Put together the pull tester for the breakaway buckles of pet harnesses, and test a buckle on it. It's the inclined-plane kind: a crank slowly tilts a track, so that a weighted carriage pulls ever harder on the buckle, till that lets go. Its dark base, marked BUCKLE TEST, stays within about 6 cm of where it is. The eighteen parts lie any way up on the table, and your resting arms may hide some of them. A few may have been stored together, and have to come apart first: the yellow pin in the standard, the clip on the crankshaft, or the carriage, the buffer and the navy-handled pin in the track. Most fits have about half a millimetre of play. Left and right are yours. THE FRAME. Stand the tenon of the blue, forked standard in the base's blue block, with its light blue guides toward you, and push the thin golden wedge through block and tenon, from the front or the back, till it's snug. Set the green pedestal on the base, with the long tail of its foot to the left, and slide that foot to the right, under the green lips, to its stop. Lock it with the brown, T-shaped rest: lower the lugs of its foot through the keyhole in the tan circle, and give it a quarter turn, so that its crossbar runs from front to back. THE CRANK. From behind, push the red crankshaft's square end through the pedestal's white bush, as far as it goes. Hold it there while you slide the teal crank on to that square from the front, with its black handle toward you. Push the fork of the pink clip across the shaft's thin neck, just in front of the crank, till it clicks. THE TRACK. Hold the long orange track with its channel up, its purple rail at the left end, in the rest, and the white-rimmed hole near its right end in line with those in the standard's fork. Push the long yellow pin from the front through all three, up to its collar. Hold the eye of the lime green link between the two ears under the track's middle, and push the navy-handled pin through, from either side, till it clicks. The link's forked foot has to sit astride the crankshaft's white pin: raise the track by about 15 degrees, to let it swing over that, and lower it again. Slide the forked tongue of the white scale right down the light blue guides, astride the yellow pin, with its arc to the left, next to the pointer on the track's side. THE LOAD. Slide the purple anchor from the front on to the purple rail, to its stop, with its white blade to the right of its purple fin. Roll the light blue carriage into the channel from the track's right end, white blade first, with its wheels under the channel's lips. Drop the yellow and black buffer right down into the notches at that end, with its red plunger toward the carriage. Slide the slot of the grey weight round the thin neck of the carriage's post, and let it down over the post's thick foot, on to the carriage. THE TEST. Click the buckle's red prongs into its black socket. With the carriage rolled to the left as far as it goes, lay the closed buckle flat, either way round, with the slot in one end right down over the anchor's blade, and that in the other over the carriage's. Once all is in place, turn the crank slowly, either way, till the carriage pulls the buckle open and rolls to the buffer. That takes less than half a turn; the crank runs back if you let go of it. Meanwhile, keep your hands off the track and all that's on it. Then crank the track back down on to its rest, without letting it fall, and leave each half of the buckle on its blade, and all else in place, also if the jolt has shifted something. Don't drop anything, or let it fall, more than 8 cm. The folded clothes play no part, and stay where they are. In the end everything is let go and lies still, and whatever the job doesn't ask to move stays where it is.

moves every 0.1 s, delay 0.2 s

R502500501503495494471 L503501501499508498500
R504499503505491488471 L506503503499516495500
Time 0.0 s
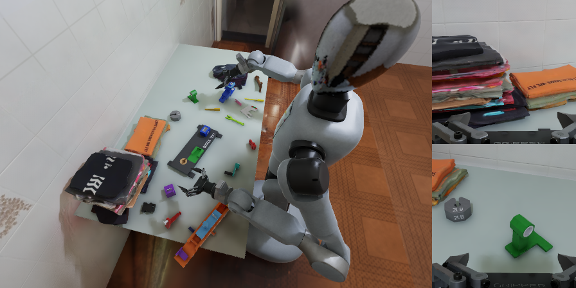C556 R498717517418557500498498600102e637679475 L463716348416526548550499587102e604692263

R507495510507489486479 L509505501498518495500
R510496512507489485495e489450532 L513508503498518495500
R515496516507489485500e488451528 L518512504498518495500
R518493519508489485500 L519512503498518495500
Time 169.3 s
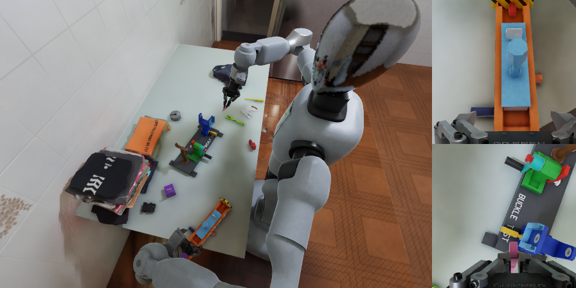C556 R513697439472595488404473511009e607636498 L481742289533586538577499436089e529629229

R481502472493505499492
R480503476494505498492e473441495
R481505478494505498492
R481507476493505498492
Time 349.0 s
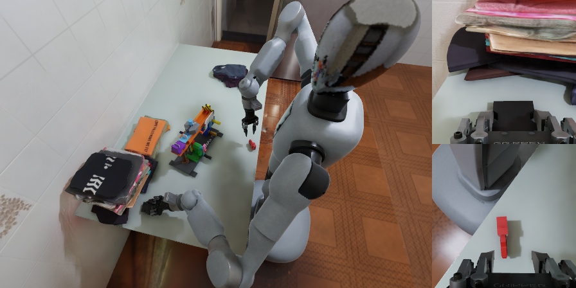C556 R553736425511596475408500461044e591607495 L411758322414551506507500600048e518675251

R506506499501496499500
R505506500501496500500
R503503500
R501501499
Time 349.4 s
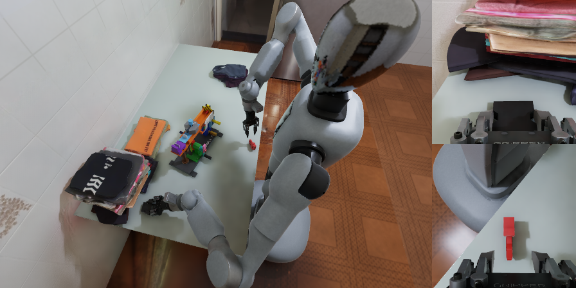C556 R555739426513596477411502455044e588607494 L411758322414551506507500600048e518675251

R500500499
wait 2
R505506489
R510512479499501501500
R514517477
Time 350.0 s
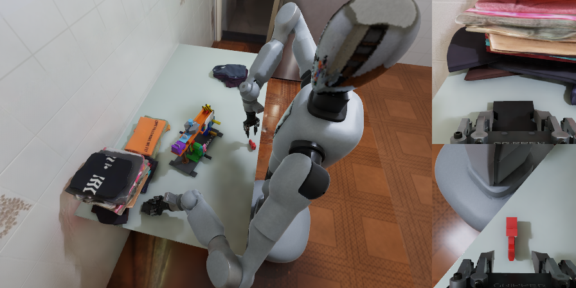C556 R556740425513597478411501454044e587608494 L411758322414551506507500600048e518675251

R512518482499500501500
R508514488
R506512492
R502512496
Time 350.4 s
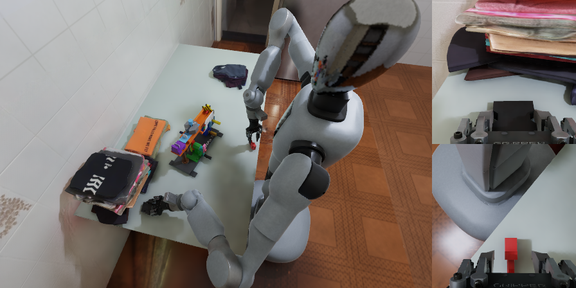C556 R559746418511597477411499455044e581613494 L411758322414551506507500600048e518675251

R500512498
R500510499e497511501
R500508499e499510501
R500507498
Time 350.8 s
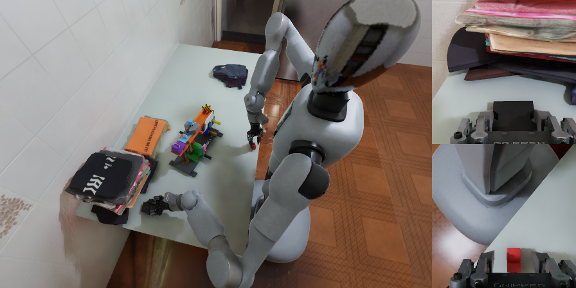C556 R561751416511596476411499455044e578616493 L411758322414551506507500600048e518675251

R499506499
R499506499
R499506500
R499504500500500500460
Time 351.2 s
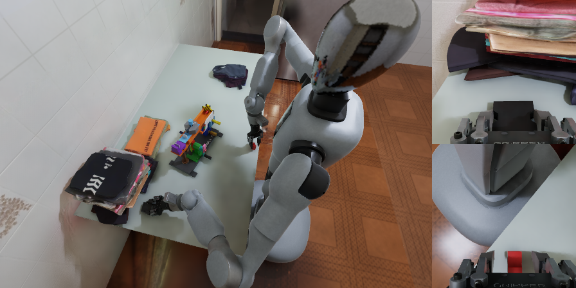C556 R562753415512596476411500455044e577619493 L411758322414551506507500600048e518675251

R498501500500500500460
R498500500500500501467
R499500500500500500484
R499500500500500500484
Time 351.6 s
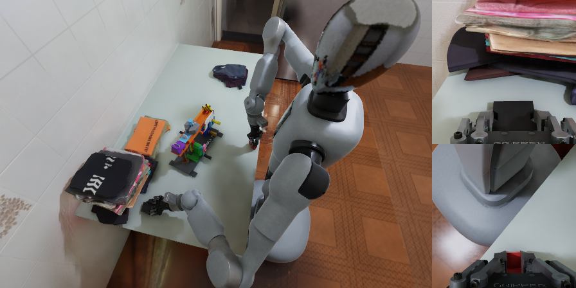C556 R561755415511596476411499455016e576620493 L411758322414551506507500600048e518674251

R500500500500500500484
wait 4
R500486500 L504489498
R500471500 L507478497
R492468501502495505490 L507471498500502500490
R485473504504489510490 L507471501501504500490
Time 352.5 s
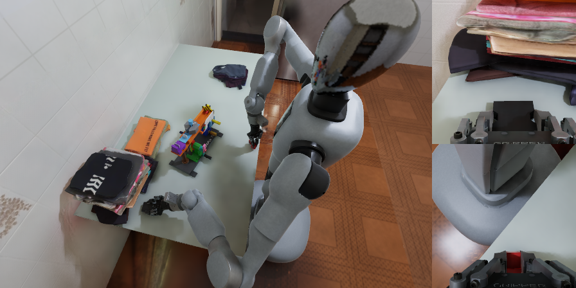C556 R561751415511597477411500455016e577618493 L412756321414551506507500600048e518673250

R484475505505486511490e509482499 L506471503501506500490
R484475504506486511490e507482498 L506471505501508500490
R481473503505485510490 L506471507501508500490
R480472504506483508490 L505471508501508500490
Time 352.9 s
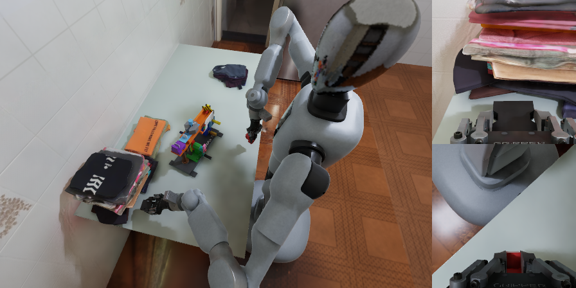C556 R555741417502599483419492441016e581610493 L414744321415552512514500599048e520664243

R477473506506483507490 L506472512501509500490
R477473505505483506490 L506472511501508500490
R475473506504483506490 L507473513501508500490
R474473507503483506490 L507473515501508500490
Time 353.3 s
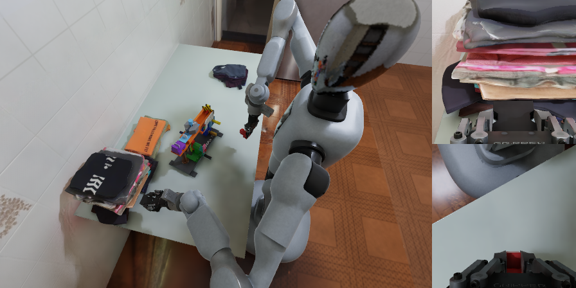C556 R548730419494599490437489424016e581601490 L416734325418552523526499597048e521655238

R474474508504483507490e515488499 L507475516501508500490e505489494
R472474509504484508490e516491500 L506475517501508500490e505491494
R473475507503484508490 L507478517501508500490
R472475509504484508490 L507478518502508500490
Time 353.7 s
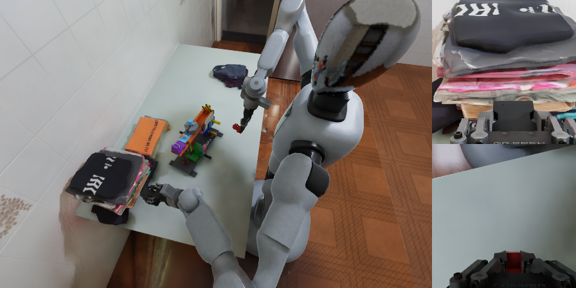C556 R538720421488599493459488409016e585594489 L419723331421552533537497593048e523649235

R472475508504484508490 L507478519502508500490
R471475508504484509490 L506478520501508500490
R471477509505485510490e515501503 L507479521501509500490
R472478509505486510490e513504504 L507479521502508500490
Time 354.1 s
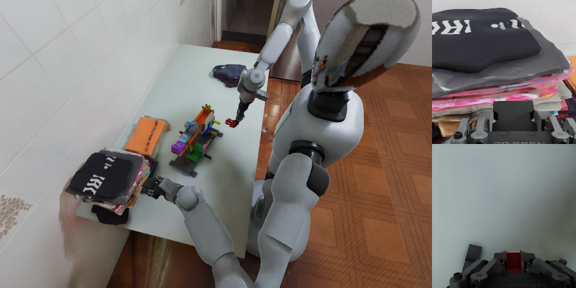C556 R528710424479598494484490402016e590590488 L422715339426552543548496588048e524645234

R473479508506486509490 L506481520502508500490
R472479509507486509490 L507482522502508500490
R472479508507485510490 L506482522501508500490
R472480509507486510490 L507482524501508499490
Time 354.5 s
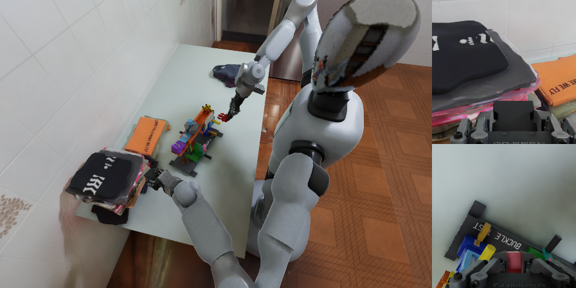C556 R517702427468594496507498400016e595590489 L425708348432551553558493581048e523644234

R473482509508487510490 L506483524502508499490
R473483509508487510490 L506484524502508500490
R474484508509488510490 L505486523502508500490
R473484509509489510490e499488494 L506486524502508500490
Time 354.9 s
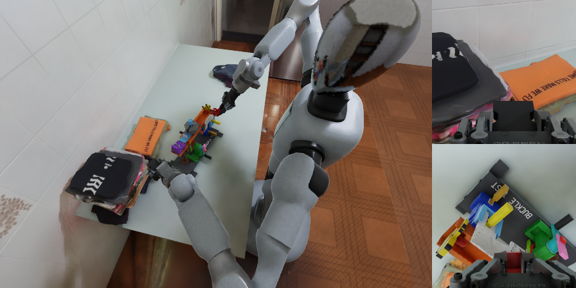C556 R505695430455589498528512405016e597591489 L429702358440551562568491573048e521646235

R474487508510488509490e496484491 L505487524501508499490
R474487512512489510490 L505487524501508499490
R474489511511490510490 L504486524502508500490
R474490510511490510490 L505489524502508500490
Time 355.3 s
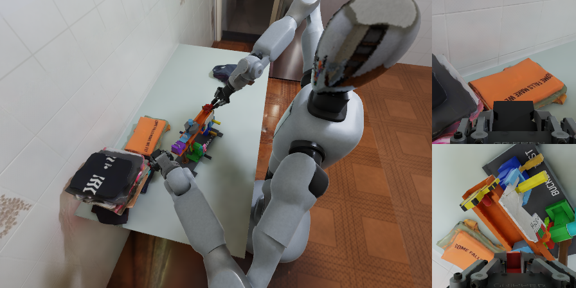C556 R494688434442581501541530414016e597588488 L432697369449551570576489564048e518649238

R475492510512491509490e488485490 L505490525501507499490
R475494509512491509490e484483488 L505491525501507499490
R474493511514491509490 L505491526501508500490
R475495512514493509490 L505494525501508499490
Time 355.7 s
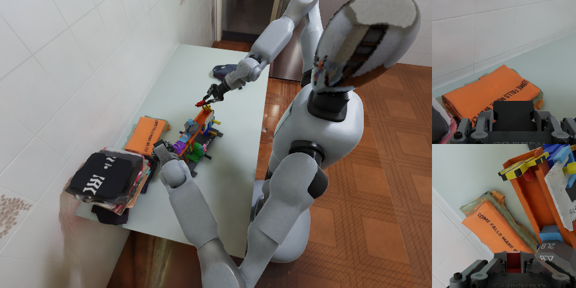C556 R483684437429571504547551428016e593585486 L435692380458549576583487554048e513654243

R475497511514493510490 L505493526501508499490
R475499510514493509490 L505494525501507499490e483497516
R475501511514494509490 L505495526501507499490e482494516
R474500510514494509490 L505496526500508500490
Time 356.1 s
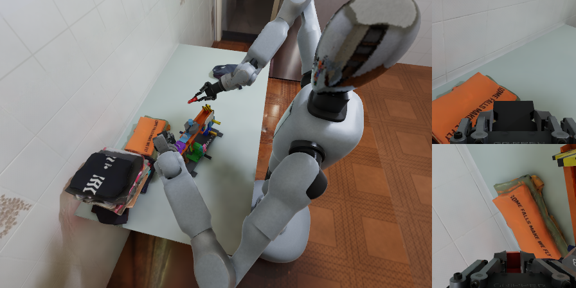C556 R472680441419558508545571446016e585583483 L438689391469549582589485543048e507657250

R475503510515495509490 L505497526500508500490
R474503510515496509490 L504497526501507499490
R475507509516497509490 L504499527501507499490e483493519
R474507510516497509490 L504500527500507500490e482489520
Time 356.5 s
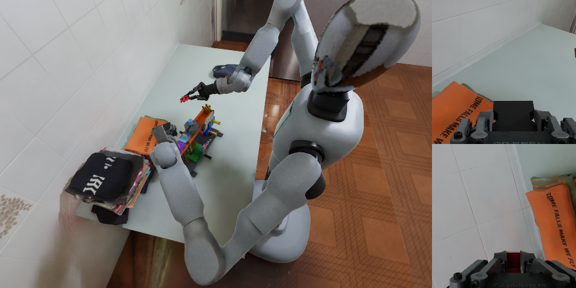C556 R461679444410543511537587466016e574585480 L441687402479548585594485532048e500656257

R475512507516497508490 L503500526500507500490
R474512508517498509490 L503501527501507500490
R485510504510499505490 L499502515501504500490
R489511502508500504490 L499502513500503500490e490489511
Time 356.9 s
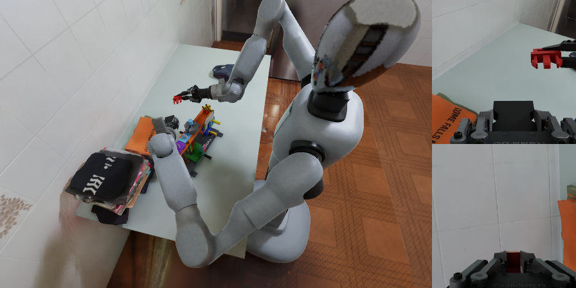C556 R450681447405526515525596489016e560591475 L445687414489547587597484521048e494654265

R486508501510500506490e472513483 L499501516500504500490e489486513
R487513499510499505490e470514480 L501501518501505501490
R492507501506499502490 L498502509
R497504503 L497502506500501500490
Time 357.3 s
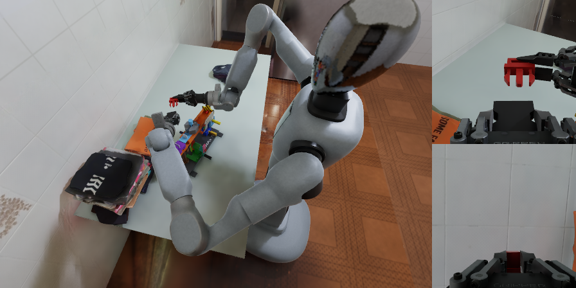C556 R444685447403516517517598503016e550597471 L446687421495546588598484514048e490652271

R499499501 L498500508500502500490e493489508
L498501509e493487509
Re495496493 L497502507500502500490
Re495496492 L498502507
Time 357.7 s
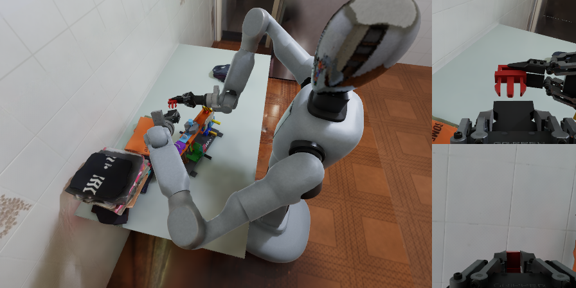C556 R443687447403515517516598506016e546599468 L446688425498546589598484511048e488650275

L497501507500501500490
L498500508500502501490
L498500505e496492505
L497500501e498493501
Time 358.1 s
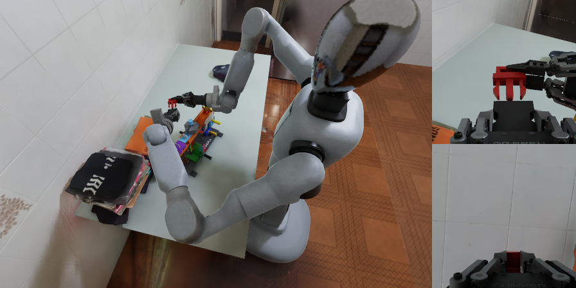C556 R443686447403515517516598506016e545598467 L446688428501546589598484508048e486649278

L497501499
L497501499
L497500499
L497500499
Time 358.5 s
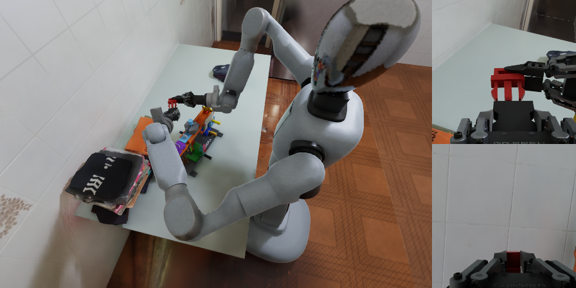C556 R443686447403515518516598506016e545597467 L446688429501546589599484507048e485647279

L498500499
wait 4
L498500501501499499490
L497500503502499498490
L498501504
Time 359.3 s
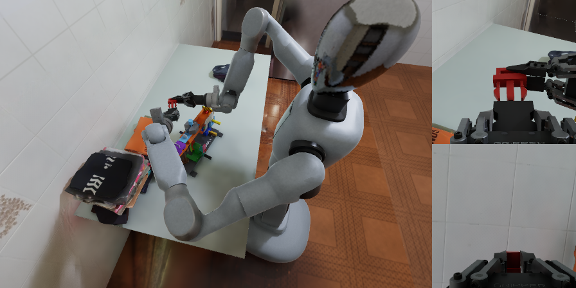C556 R443686447403515517516598506016e545597466 L445688428501546589598484507048e485647279

L500500505
L501499505
L501499505e497492503
L501498505e497491503
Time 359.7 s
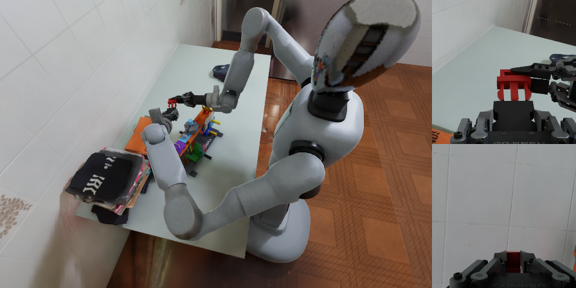C556 R443686447403515517516598506016e545597466 L444689429501545589598483508048e485648280

L501499505
L501500506
L501500508
L500499508
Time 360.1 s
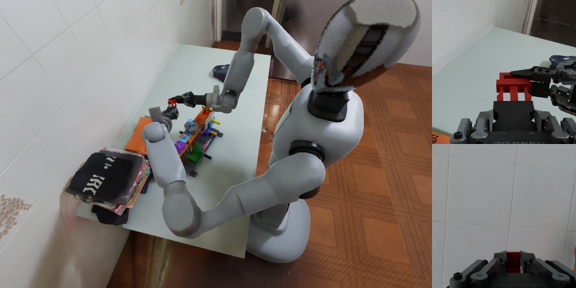C556 R443686447403515517516598506016e545597466 L444688431501545589598483508048e484646281

L500499508
L500499508e497493506
L500499508e497492506
L500498508
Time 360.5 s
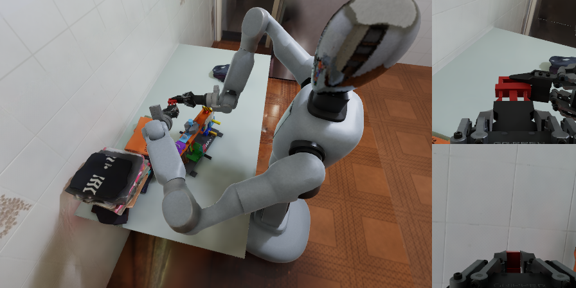C556 R443686448403515518516598506016e545597466 L444688434501545589598482508048e483646284

L499498509
L499498508
L500498508
L500499506
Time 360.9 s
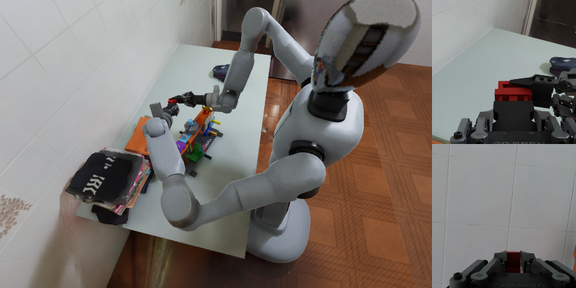C556 R443686448403515518516598506016e545597466 L444688437501545589598483508048e482644286

L500499505
L500499504e498493503
L500499504e498492503
L500499504
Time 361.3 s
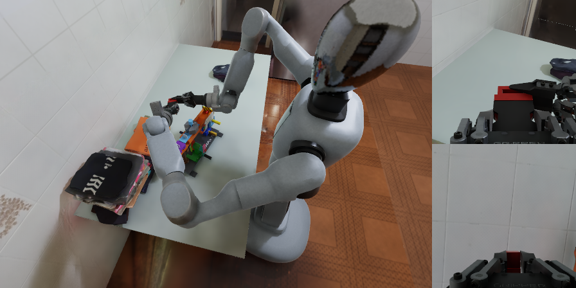C556 R443686447403515517516598506016e545597466 L444688439501545589598483508048e482644288

L500499505
L500498504
L500498503
L500498502
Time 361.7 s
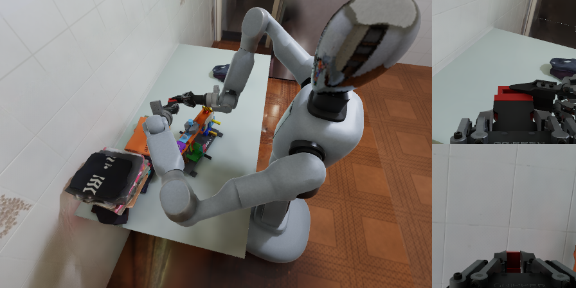C556 R443686448403515518516598506016e545597466 L444688440501545589598482508048e481642289

L500498502
L500498502
L500498502
L500498502
L500498502
R500500499 L500498502
R500500500 L500498502
R500500499500500500520 L500498502
R500500499500500500520 L500498502
R500500499500500500517 L501499501
R500500501500501500505
hold
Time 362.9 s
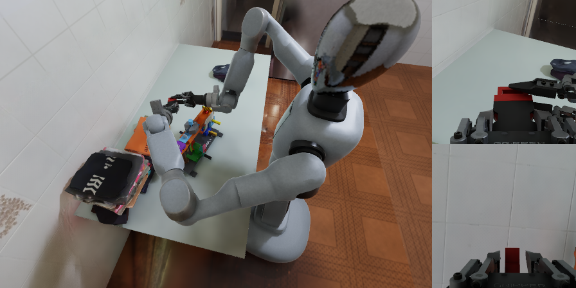C556 R443686448403515518516598506032e545597466 L443687440501545589598483508048e481642289

hold
hold
R515499498
R529496495
R531497496497501498500 L503500488499503502490
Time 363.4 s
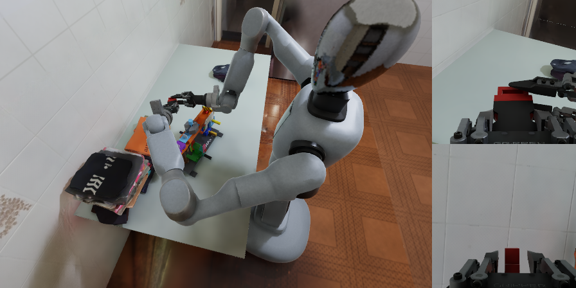C556 R444686447403515518516599506034e546597467 L443687440501545589598483508048e481642289

R526497498494503496500 L504500477499507503490
R518496500489505494500e515478500 L503500472499508503490
R513495500485506492500e518473498 L504501473498508503490
R510490497484507492500 L504501473498508503490
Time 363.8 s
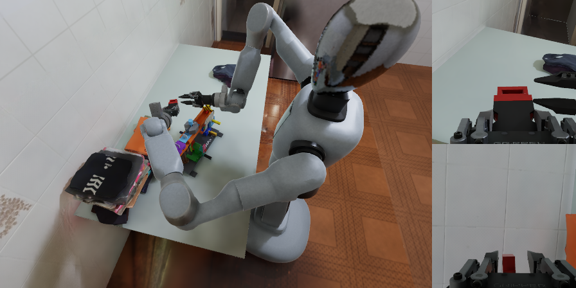C556 R455686447404520520520598499034e551594470 L445687434506545589599485501048e482641285

R511489496484507492500 L505501474499508503490
R511488493484506492500 L504503473499508503490
R512488493484507493500 L504503473498508503490
R513487490484507493500 L504503474499508503490
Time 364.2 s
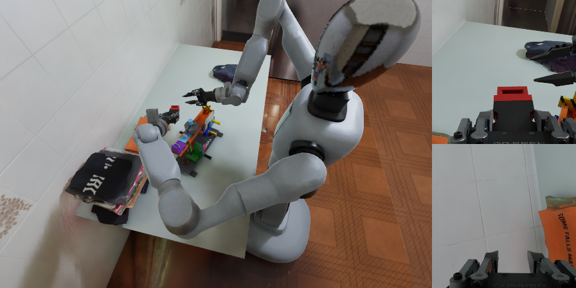C556 R460685446411538523533591475034e559585471 L448688424515547587599489489048e483638280

R514489488483507493500e527484503 L505504474499509503490
R513488487484507493500 L505508473499508503490
R514490485484507493500 L504507474499508503490
R515492483484507494500 L506510475499508503490
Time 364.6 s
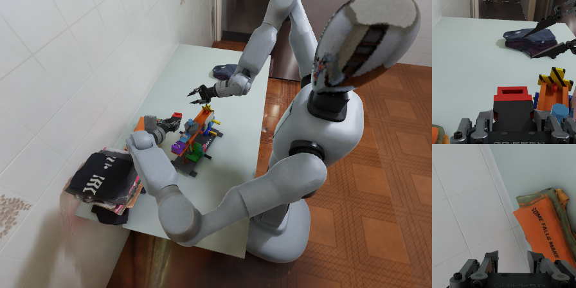C556 R467682442419555522539578451034e570579473 L452689413524549584597493476048e485636275

R515494482484506494500 L505511477500508503490
R516497481483506493500 L507514477500509502490
R515498482483507493500 L507518478500508502490
R515502481485507494500e509497501 L507520483500507502490
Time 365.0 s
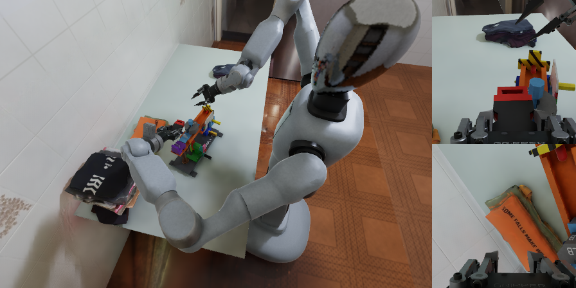C556 R474681435428568515541559430034e578577475 L455692404533551580593497463048e486636272

R512502483487506496500e505497500 L506519488499506501490
R510503486490504496500 L505516492499505501490e500510503
R507503489492504497500 L502508496500503501490e500508502
R505502492494503498500 L499502499
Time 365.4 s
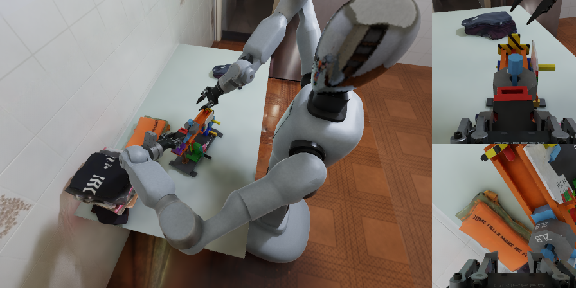C556 R480683428436577506538539416034e581576477 L459699398540552576589499454048e487637272

R504503493495502499500 L498499501
R504504494495502499500
R505504494495502498500
R504503494495502498500
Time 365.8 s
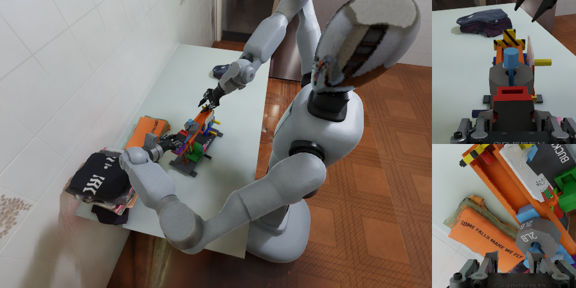C556 R482684425438579502536531412034e582577478 L459701397541552575588500453048e487639272

R504502494496502499500
R503502496497502499500
R501501498
hold
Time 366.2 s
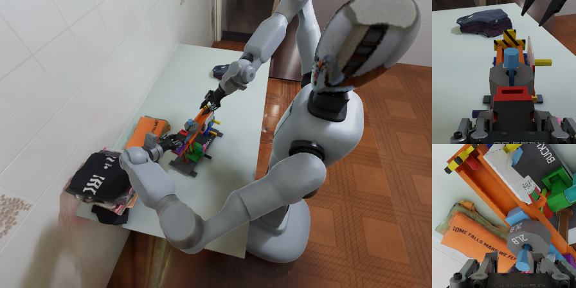C556 R484685423441580500534525409034e582578478 L459701397541552575588500453048e487639272

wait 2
L500502500
L501503500501500499490
L501504500
L501506499501501499490
L501505499
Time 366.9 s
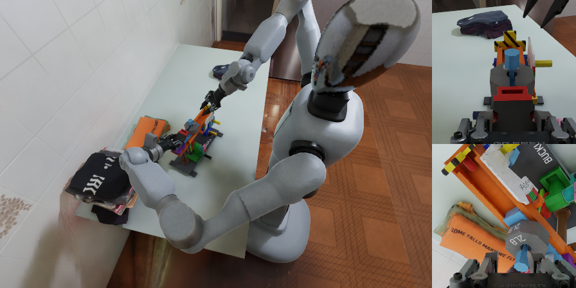C556 R484686423441581499534524409034e582578478 L459701397541551576588500453048e487640272

L500505499
L500504500
L500505500
L500506499
